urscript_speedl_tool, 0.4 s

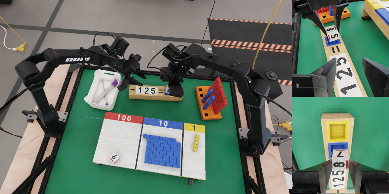R 132 736 423, -24 96 -10, -4 -12 -99, 30. L -6 688 431, 79 54 -29, -34 0 -94, 36. Camera 824, 2 89 45, 100 -2 0

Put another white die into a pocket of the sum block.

speedl(in_tool([0.005, -0.001, 0.021, 0.00, 0.00, 0.00]), a=5) # right
rq_move(255) # right
speedl(in_tool([0.000, 0.000, 0.000, 0.00, 0.00, 0.00]), a=5) # left
rq_move(140) # left
